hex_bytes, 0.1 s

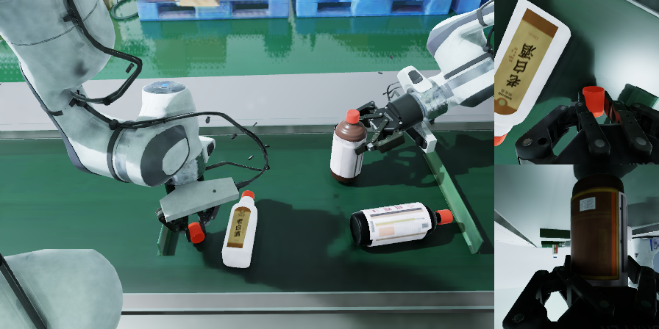R 212 585 747, -90 37 -24, 26 0 -97, 75. L -135 675 563, 4 100 -6, -92 1 -39, 28. Camera 702, -2 66 76, 100 4 0

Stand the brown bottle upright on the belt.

82480280A8008068089E78007FF816800800800FFF
